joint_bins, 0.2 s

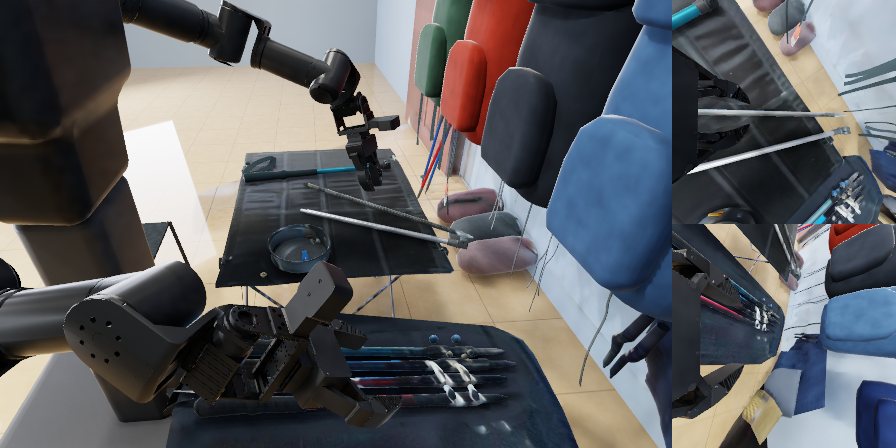R joints 8 -8 -17 -116 10 45 41, 479 -328 159, 80 24 -56, 28 -96 -1, 94. L joints -63 41 -77 -55 43 43 -31, 575 351 75, 28 -20 -94, -61 -80 -1, 35. Camera 384 -659 627, 7 83 -56, 100 -8 0

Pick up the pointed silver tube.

128 128 128 128 128 128 128 255 132 115 126 152 124 115 124 96
